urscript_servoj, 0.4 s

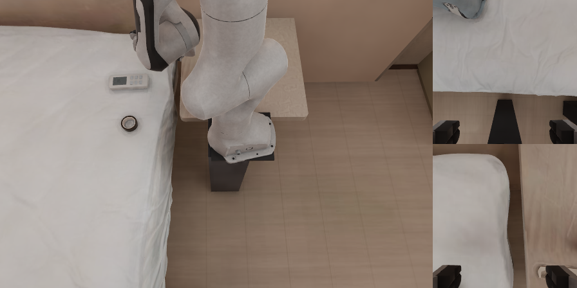R joints -59 8 4 -168 -5 182 88, 211 -602 126, 8 -8 -99, -100 4 -8, 74. L joints 0 -39 1 -160 0 119 44, 320 331 361, -2 0 -100, 3 -100 0, 78. Camera 47 38 936, -1 -36 -93, -100 1 0
servoj([-1.0281, 0.1371, 0.0739, -2.9267, -0.0851, 3.1767, 1.5352]) # right
rq_move(13) # right
servoj([0.0063, -0.6838, 0.0135, -2.7842, 0.0067, 2.0758, 0.7697]) # left
rq_move(0) # left

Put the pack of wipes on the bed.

servoj([-0.5735, 0.1720, -0.3446, -2.9387, 0.0744, 3.1916, 1.7455]) # right
